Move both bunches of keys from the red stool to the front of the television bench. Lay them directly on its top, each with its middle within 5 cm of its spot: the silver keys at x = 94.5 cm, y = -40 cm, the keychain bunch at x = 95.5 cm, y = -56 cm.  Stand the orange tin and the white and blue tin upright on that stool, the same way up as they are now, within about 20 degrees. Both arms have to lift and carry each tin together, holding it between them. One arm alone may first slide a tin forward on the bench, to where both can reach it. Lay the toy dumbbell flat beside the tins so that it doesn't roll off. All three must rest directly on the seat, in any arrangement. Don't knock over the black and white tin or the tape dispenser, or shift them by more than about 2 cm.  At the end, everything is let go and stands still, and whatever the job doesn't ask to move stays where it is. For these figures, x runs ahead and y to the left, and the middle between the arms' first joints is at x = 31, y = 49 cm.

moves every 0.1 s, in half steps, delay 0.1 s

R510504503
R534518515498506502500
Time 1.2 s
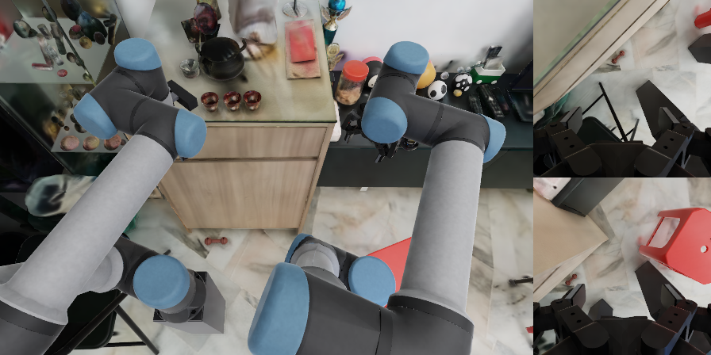C559 R565668369501600499575499434085 L438670369498600498574500433085

R574538530496514501500
R625566542491522505500
R681598546489530506500
R733630536487538508500
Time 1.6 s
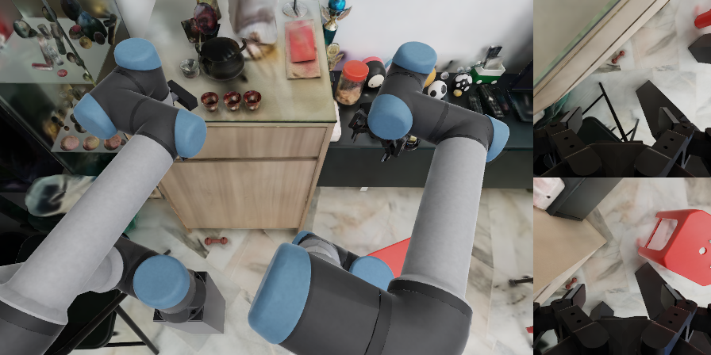C559 R575673373500600497571498430085 L438670369498600498574500433085

R695610522489532508500
R727634497486538510500
R754658464486542512500
R706632461488534510500
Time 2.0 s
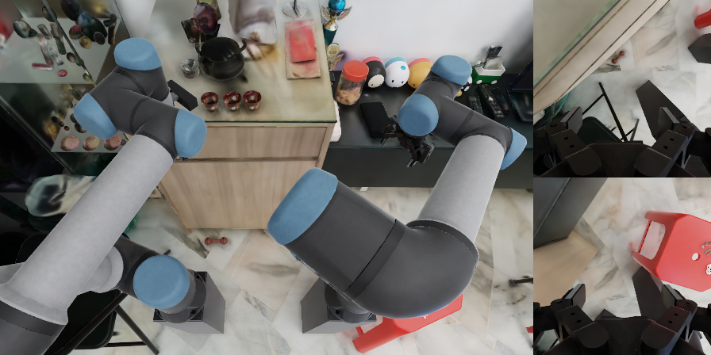C559 R602687376495600492559496420085 L438670369498600498574500433085

R734660425488540514500
R670622433492530511500
R697654393492538515500
R645618411494528511500
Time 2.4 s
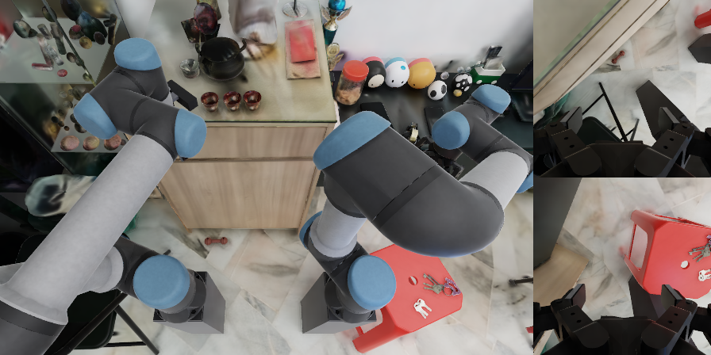C559 R625702370490599489548496412085 L438670369498600498574500433085

R668654366494536515500
R624620392496528512500
R641654348496536516500
R639680307497542520500
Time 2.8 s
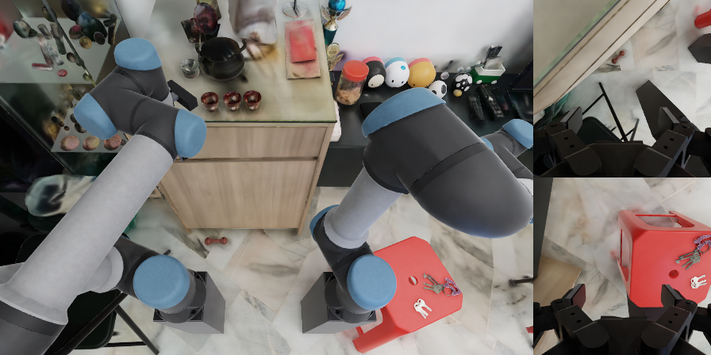C559 R647720356483598489535496406085 L438670369498600498574500433085

R608650335498534516500
R599666307499538518500
R576670295501538518500
R552634336502530514500
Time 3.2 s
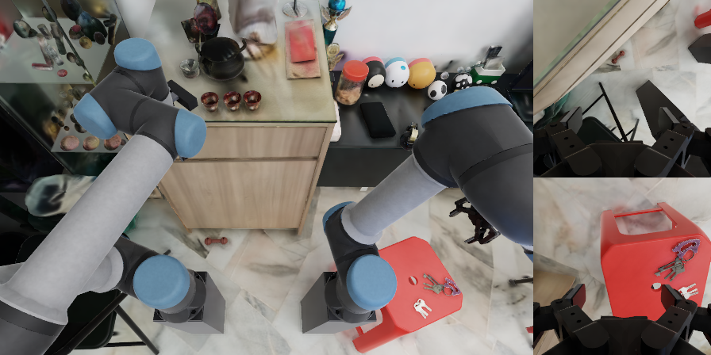C559 R662739334475596492519497402085 L438670369498600498574500433085

R536636332502530514500
R518626341504528513500
R508616356504526513500
R500594383502522510500
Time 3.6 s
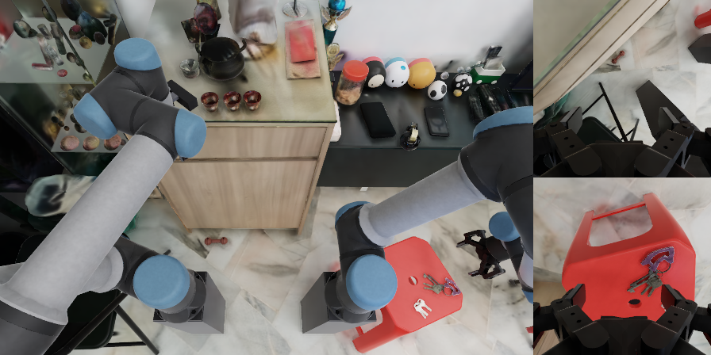C559 R667753316469595496508499400085 L438670369498600498574500433085

R494564420503514509500
R493540454501510506500
R491522476
R492512489
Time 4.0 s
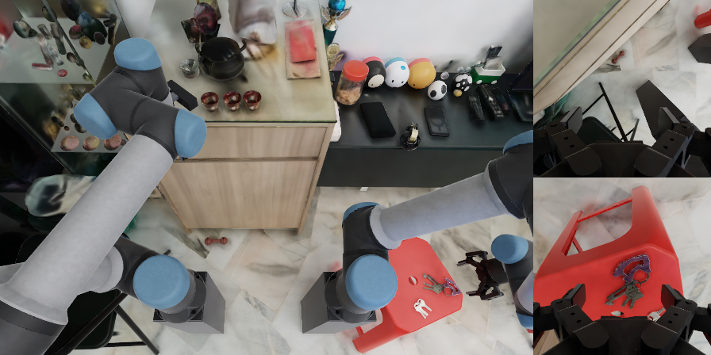C559 R667762305466594500501500400085 L438670369498600498574500433085

R493508495
R494504497
R494504499
R496502499
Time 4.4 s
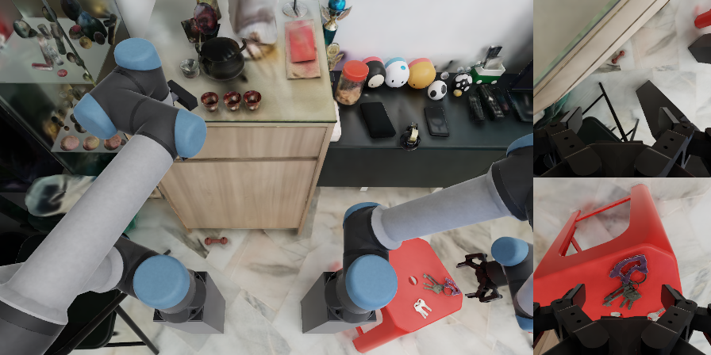C559 R667763304465594500500500400085 L438670369498600498574500433085

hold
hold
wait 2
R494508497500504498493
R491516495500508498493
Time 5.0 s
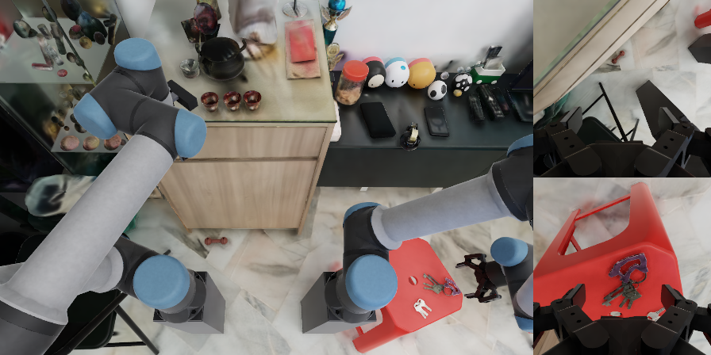C559 R667763304465594500500500400085 L438670369498600498574500433085

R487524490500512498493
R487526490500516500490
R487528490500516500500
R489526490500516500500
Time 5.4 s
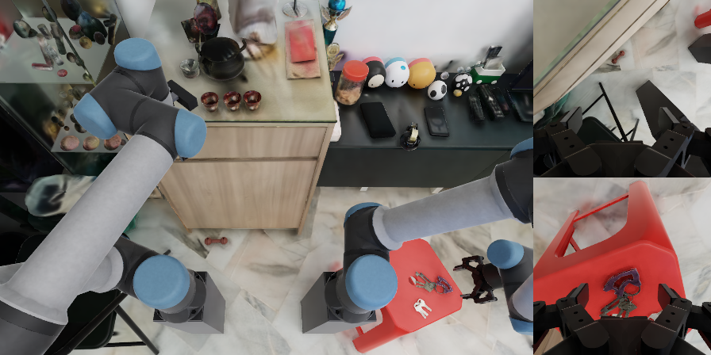C559 R665766303465594502495500400078 L438670369498600498574500433085

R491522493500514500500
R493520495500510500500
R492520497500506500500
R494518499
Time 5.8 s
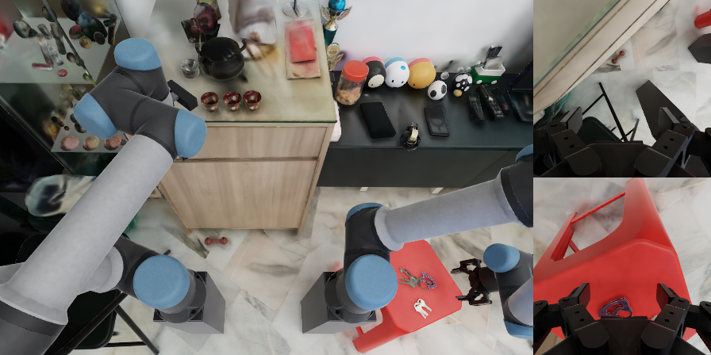C559 R664768302465594503490499401075 L438670369498600498574500433085

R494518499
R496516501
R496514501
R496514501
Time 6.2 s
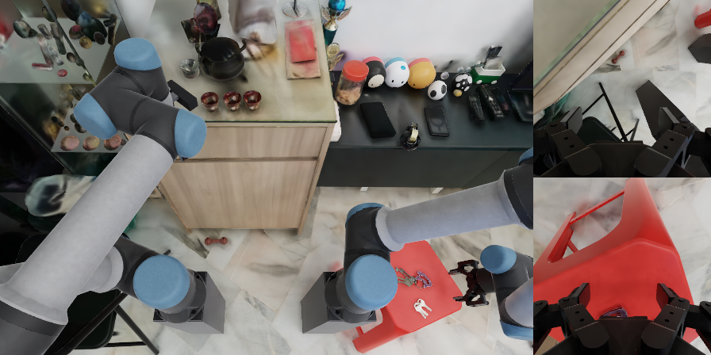C559 R663771302465594503489499401075 L438670369498600498574500433085

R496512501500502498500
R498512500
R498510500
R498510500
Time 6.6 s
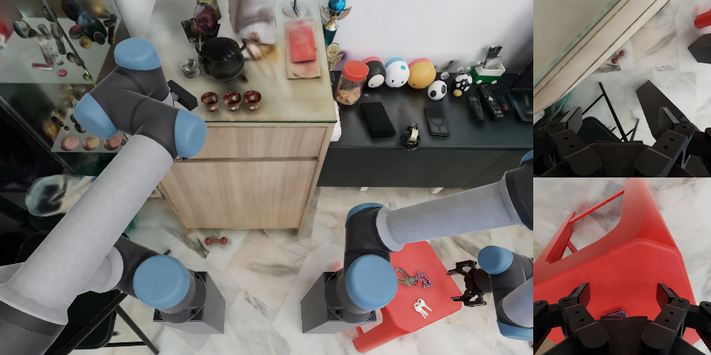C559 R662772302465594503489499401075 L438670369498600498574500433085

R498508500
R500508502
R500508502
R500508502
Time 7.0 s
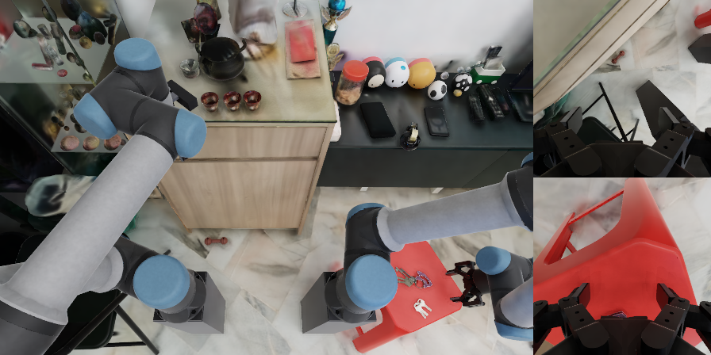C559 R662773302466594503488499401075 L438670369498600498574500433085

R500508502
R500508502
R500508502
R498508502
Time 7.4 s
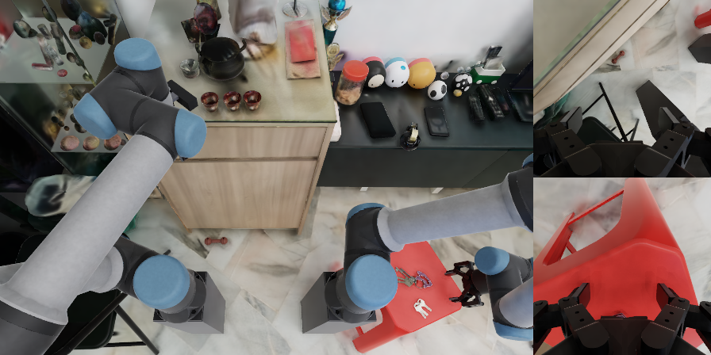C559 R661774302466594503488499401075 L438670369498600498574500433085

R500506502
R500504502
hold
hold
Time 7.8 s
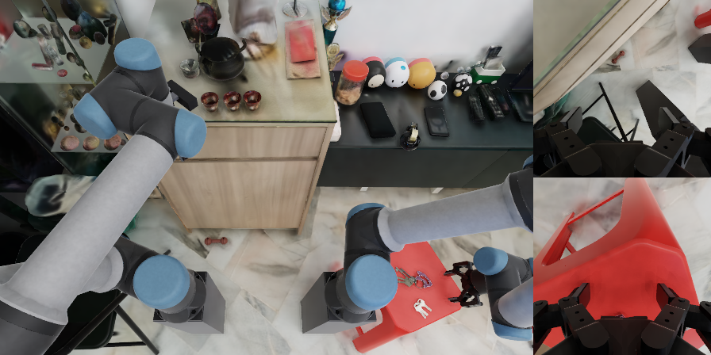C559 R661775302466594504488499401075 L438670369498600498574500433085

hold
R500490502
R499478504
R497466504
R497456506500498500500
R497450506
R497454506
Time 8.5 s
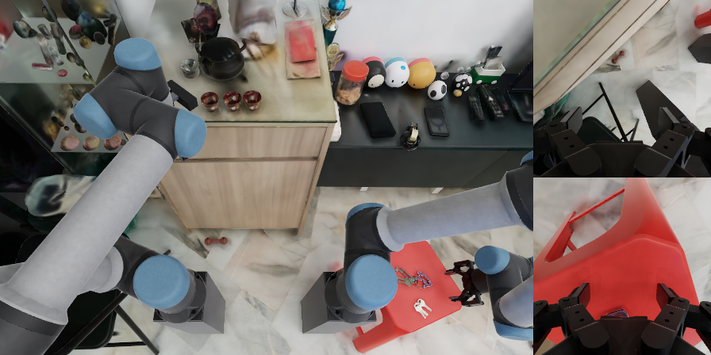C559 R661772302466594504488500401075 L438670369498600498574500433085

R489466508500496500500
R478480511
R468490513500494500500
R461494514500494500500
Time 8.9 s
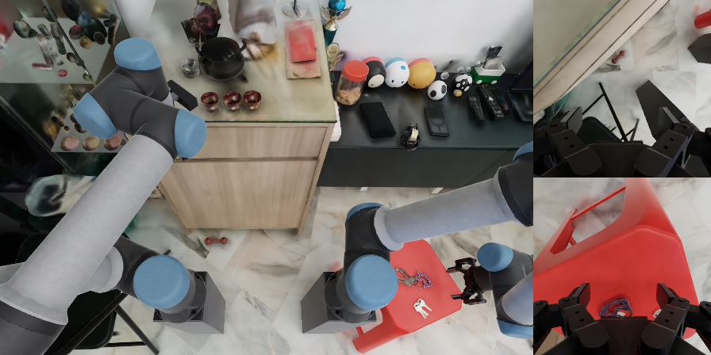C559 R659768303465594503489500401075 L438670369498600498574500433085

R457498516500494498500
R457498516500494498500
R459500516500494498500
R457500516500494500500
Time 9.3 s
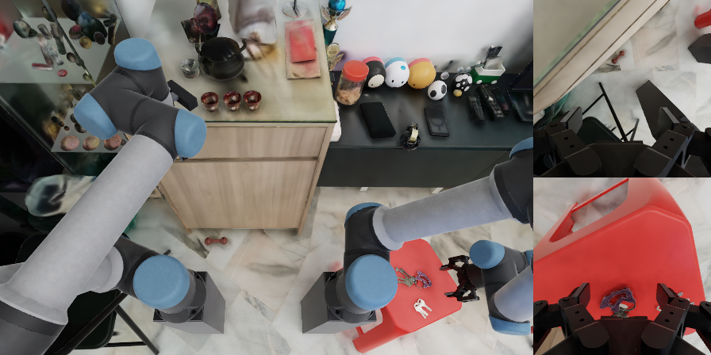C559 R654768305465594503491500400075 L438670369498600498574500433085

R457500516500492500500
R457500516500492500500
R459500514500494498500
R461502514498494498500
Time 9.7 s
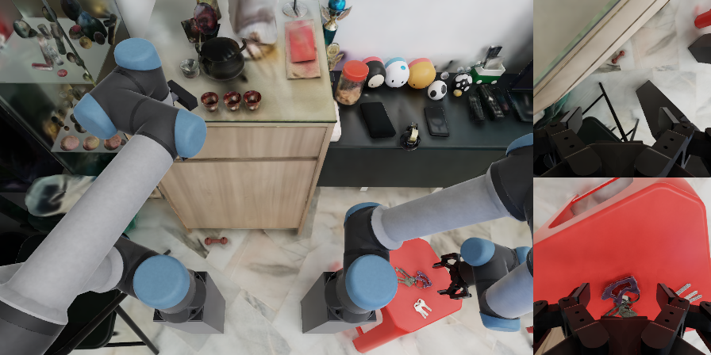C559 R649768307465594503494500400075 L438670369498600498574500433085

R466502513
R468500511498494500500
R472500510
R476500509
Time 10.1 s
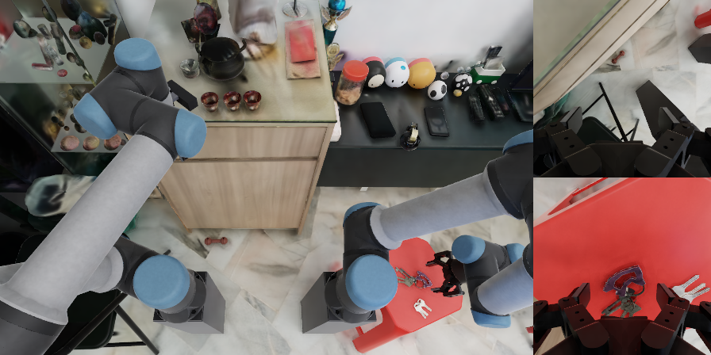C559 R644769308465594502495500400075 L438670369498600498574500433085

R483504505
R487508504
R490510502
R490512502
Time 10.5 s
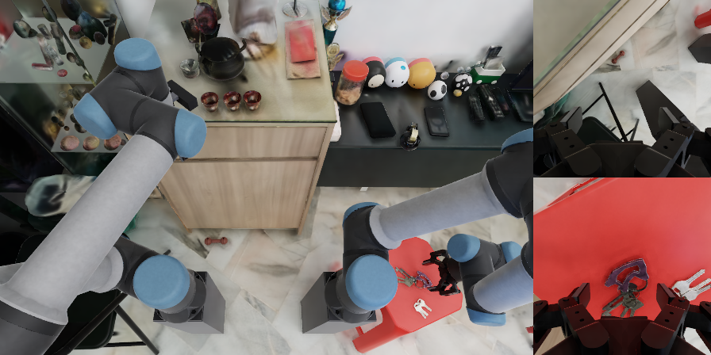C559 R642770309465594501496500400075 L438670369498600498574500433085

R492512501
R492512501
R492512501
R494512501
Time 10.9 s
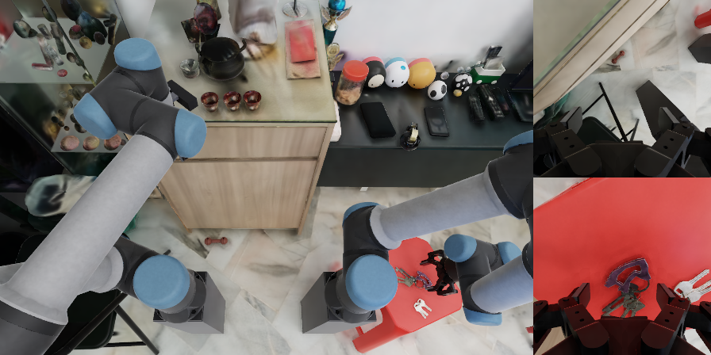C559 R640771310465594501497500400075 L438670369498600498574500433085

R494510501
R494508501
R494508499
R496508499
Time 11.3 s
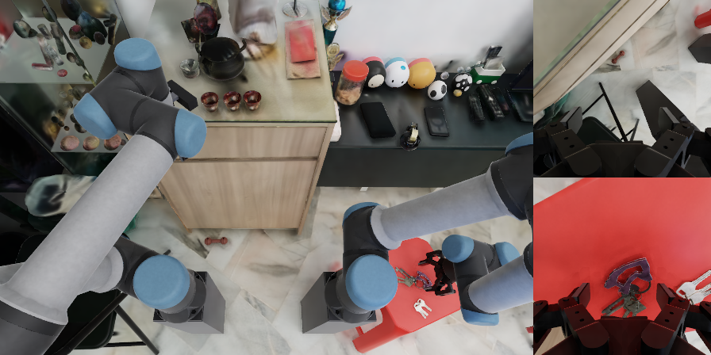C559 R640773310465594501497500400075 L438670369498600498574500433085

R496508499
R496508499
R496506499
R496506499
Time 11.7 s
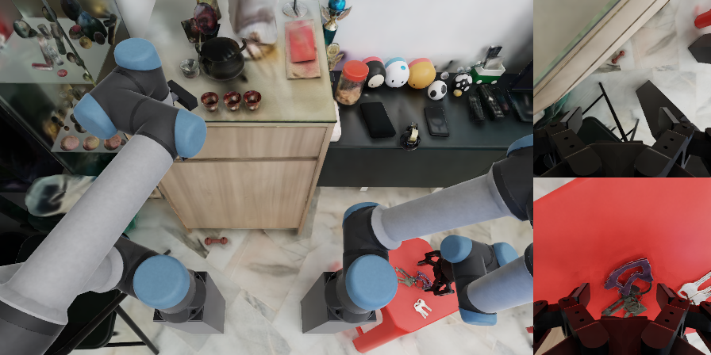C559 R639773310465594501497500400075 L438670369498600498574500433085

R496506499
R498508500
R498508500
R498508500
